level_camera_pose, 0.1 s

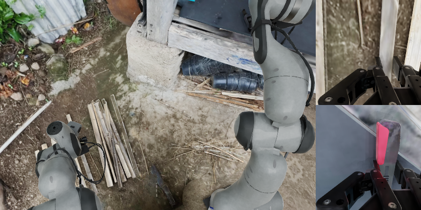R 414 754 700, -6 98 20, -96 0 -28, 27. L -439 1249 293, -1 100 -2, -89 -2 -45, 22. Camera 1271, 0 91 41, 100 0 0
R603689425494598520404500472027 L390812323499600498411498455022

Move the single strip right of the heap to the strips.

R603689425494598521404500472000 L391813324499600499411499455000
